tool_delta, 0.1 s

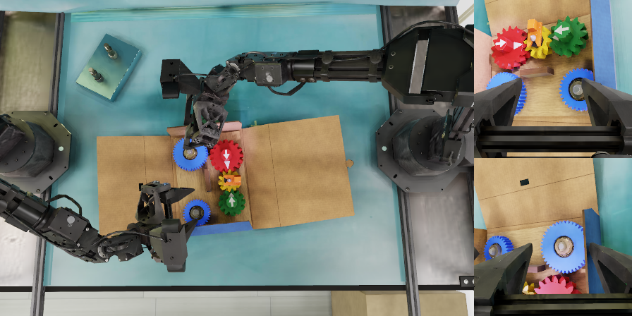R -102 713 184, -54 76 -38, -6 41 91, 62. L -97 714 22, 61 71 35, 7 39 -92, 64. Camera 823, 0 98 18, 100 0 0

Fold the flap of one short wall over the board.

R500502499499500500499 L504502493502500497500
